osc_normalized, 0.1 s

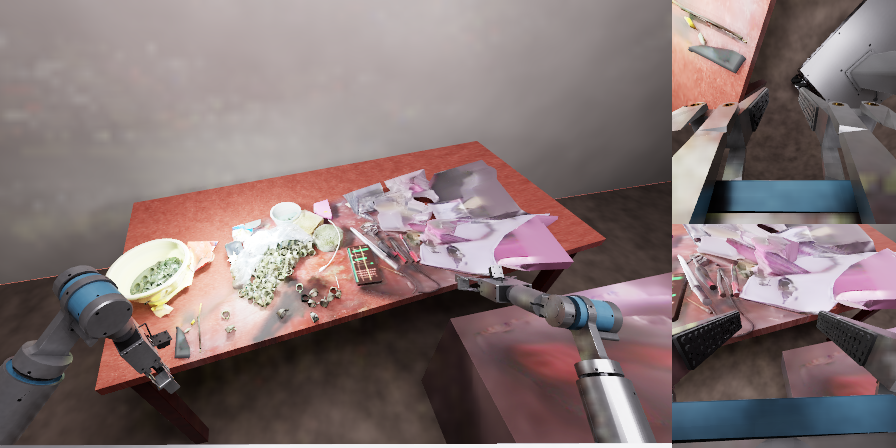R 625 -403 104, 74 0 -68, 2 -100 1, 92. L 338 374 109, 1 -1 -100, -71 -70 0, 41. Base. Head 0 43. Camera 50 0 855, 73 0 -68, 0 -100 0

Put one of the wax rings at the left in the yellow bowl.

[0.000, 0.000, 0.000, 0.000, 0.000, 0.000, -0.97, 0.000, 0.000, 0.000, 0.000, 0.000, 0.000, 0.14, 0.030, -0.008, -0.005, 0.000, 0.000]
